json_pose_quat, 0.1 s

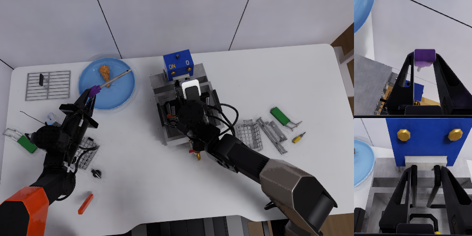R 444 -24 194, 93 15 -33, 16 -99 0, 33. L 447 239 173, 93 -33 -17, 27 27 92, 21. Camera 168 20 837, 27 -3 -96, -10 -100 0
{"right": {"position": [0.444, -0.024, 0.194], "rotation": [0.044, -0.813, -0.064, -0.577], "gripper": 0.033}, "left": {"position": [0.447, 0.239, 0.173], "rotation": [0.584, 0.539, 0.544, 0.271], "gripper": 0.021}}

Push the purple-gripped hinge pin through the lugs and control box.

{"right": {"position": [0.444, -0.024, 0.193], "rotation": [0.045, -0.813, -0.065, -0.577], "gripper": 0.000}, "left": {"position": [0.462, 0.202, 0.154], "rotation": [0.593, 0.603, 0.441, 0.301], "gripper": 0.000}}
